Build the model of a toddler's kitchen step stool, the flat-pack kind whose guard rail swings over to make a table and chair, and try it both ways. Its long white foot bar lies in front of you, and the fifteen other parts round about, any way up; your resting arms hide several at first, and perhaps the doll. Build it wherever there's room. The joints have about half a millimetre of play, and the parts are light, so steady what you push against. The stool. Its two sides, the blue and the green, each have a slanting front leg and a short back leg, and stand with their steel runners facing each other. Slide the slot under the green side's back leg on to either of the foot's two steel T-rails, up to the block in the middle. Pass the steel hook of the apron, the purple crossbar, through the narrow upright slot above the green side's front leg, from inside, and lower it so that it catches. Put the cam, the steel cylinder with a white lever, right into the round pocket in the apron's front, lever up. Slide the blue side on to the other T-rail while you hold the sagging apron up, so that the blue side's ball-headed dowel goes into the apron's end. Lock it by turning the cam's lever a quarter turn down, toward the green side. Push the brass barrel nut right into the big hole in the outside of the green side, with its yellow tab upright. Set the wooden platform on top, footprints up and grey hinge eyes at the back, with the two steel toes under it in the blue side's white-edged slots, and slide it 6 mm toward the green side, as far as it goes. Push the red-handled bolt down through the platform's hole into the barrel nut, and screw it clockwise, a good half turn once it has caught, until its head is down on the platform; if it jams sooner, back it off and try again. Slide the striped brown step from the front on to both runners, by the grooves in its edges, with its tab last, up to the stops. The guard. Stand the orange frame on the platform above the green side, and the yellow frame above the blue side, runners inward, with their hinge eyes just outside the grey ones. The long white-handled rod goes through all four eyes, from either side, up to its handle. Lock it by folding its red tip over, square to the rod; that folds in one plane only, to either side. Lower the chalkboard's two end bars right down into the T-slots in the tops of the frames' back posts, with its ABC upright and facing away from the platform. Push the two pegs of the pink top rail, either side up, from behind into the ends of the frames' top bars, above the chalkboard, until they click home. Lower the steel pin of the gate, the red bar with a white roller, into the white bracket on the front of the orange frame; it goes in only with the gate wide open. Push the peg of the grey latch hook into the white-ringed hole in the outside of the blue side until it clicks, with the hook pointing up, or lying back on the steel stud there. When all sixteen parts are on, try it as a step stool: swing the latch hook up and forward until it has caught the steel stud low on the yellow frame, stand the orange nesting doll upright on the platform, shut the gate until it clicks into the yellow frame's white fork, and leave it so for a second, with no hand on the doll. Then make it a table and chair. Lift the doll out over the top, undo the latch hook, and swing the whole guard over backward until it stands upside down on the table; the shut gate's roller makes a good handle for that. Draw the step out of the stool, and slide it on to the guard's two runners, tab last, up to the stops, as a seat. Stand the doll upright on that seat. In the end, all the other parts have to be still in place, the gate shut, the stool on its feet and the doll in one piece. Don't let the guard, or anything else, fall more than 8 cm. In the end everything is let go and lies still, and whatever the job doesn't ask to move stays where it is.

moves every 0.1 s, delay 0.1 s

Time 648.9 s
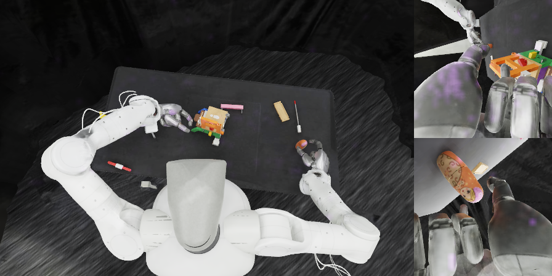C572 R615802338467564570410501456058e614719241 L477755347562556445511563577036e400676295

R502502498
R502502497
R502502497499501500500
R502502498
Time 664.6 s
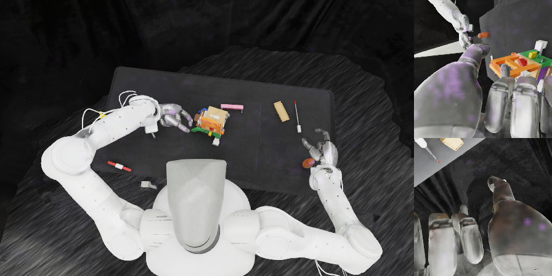C572 R615782344458551575417512445060e613719232 L477755347562556445511563577036e400676295

R496489510503499499500
R496490509503499499500
R497490509503500499500
R498494506
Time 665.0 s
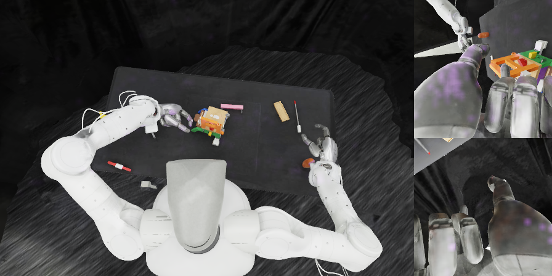C572 R613777348458548577418516445060e613719234 L477755347562556445511563577036e400676295

R498493505502499499500
R497490507503499498500
R496488509503499498500
R496489508503500499500
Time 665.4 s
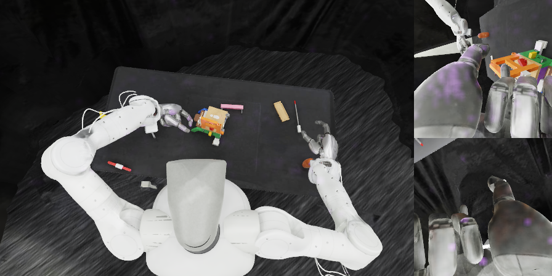C572 R612774351458546578419519445060e614719235 L477755347562556445511563577036e400676295

R496489508503500499500e499504500
R496489508503499499500
R497488508503499499500
R496489508503499499500
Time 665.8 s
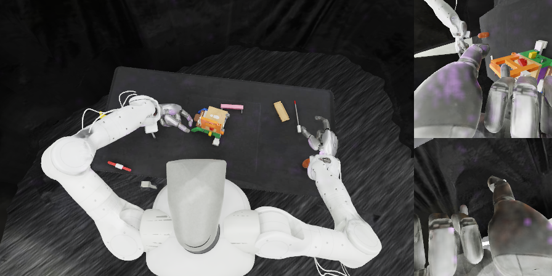C572 R611769354458544580420523445060e614720236 L477755347562556445511563577036e400676295

R498493505
R498492505502500499495
R497489506503500499495
R496488507503500499500e499505499
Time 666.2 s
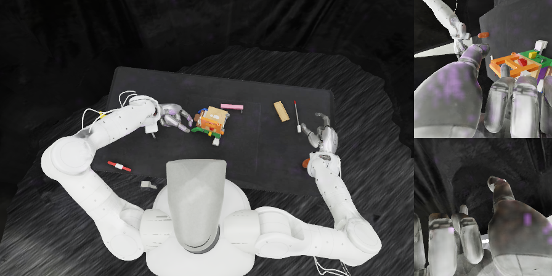C572 R610766357458542581420526445059e614720237 L477755347562556445511563577036e400676295

R496488507503500498500e499506499
R496488507503500498500
R497488507503500499500
R497488507503500499500
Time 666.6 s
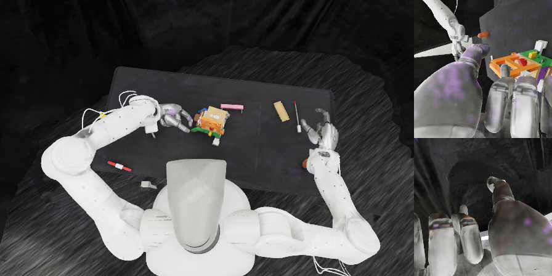C572 R608761360459539582421530447058e613721237 L477755347562556445511563577036e400676295

R496487507503500499500
R498492504
R498492503503500499500e498507498
R497489504503500498500e498509498
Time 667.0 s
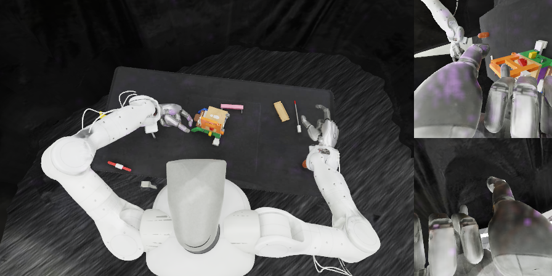C572 R607756362460537584421533448058e614721238 L477755347562556445511563577036e400676295

R497487505503500499500
R497487506504500499500
R496487506504501499500
R496487505503501499500
